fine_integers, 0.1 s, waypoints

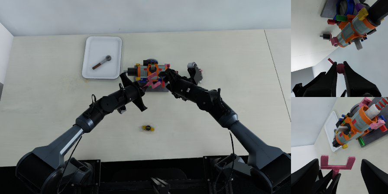R 326 -56 262, 59 53 -61, -37 -49 -78, 66. L 315 29 230, 55 -60 -58, 83 50 26, 14. Camera -5 42 993, 34 -2 -94, -3 -100 1
32587,-5588,26211,-21354,8028,-5104,6553,31468,2934,23002,12101,18421,-2837,1359

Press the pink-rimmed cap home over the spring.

39510,-12534,20938,-25033,5535,-7135,6406,29435,6763,23073,15948,14490,1810,0
